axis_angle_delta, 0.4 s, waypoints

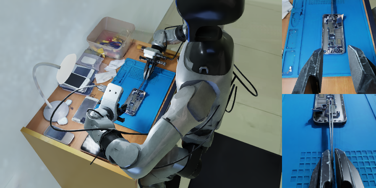R 192 -163 20, 14 86 -50, 99 -17 -1, 4. L 229 43 103, -15 -80 -58, -98 17 1, 28. Camera 31 527 859, 15 -58 -80, -97 -26 0

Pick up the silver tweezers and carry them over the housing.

right position: 0.2 0.1 0.1; rotation: 0.39 -0.91 0.11 0.5; gripper: 0.0
left position: 0.0 0.0 0.0; gripper: 2.7
